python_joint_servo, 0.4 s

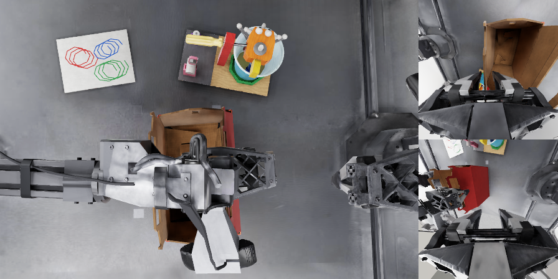R joints 11 -37 15 -4 89 99, -24 -238 337, -2 38 -93, 3 -93 -38, 46. L joints -3 28 -43 5 88 84, -10 -80 249, 7 -27 -96, -6 96 -27, 29. Camera 1 -9 867, 6 -7 -100, -2 -100 7
right.servo_j([0.185, -0.641, 0.269, -0.075, 1.553, 1.720])
right.gripper.move(0.046)
left.servo_j([-0.051, 0.497, -0.742, 0.085, 1.537, 1.466])
left.gripper.move(0.029)

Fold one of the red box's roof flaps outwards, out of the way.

right.gripper.move(0.047)
left.servo_j([-0.067, 0.353, -0.699, 0.104, 1.488, 1.463])
left.gripper.move(0.030)
